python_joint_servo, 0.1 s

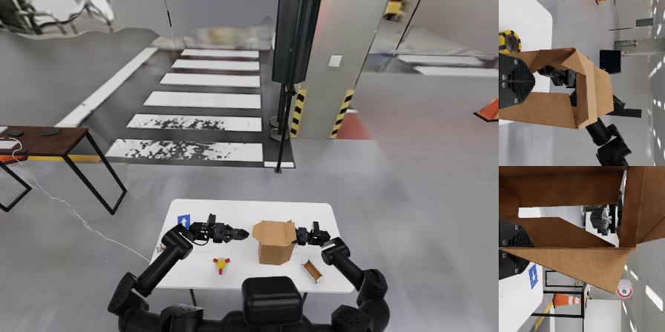R joints -45 -47 71 -69 -65 -29 63, 472 -94 255, 8 100 0, 100 -8 0, 4. L joints -26 59 -30 -113 51 15 -53, 415 70 346, 7 -97 -23, -100 -7 1, 0. Camera -52 58 1299, 70 1 -71, 3 -100 2
right.servo_j([-0.789, -0.819, 1.233, -1.199, -1.139, -0.500, 1.105])
right.gripper.move(0.004)
left.servo_j([-0.460, 1.029, -0.517, -1.966, 0.894, 0.267, -0.923])
left.gripper.move(0.000)

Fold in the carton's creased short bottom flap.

right.gripper.move(0.000)
left.servo_j([-0.559, 1.061, -0.465, -2.028, 0.993, 0.396, -0.908])
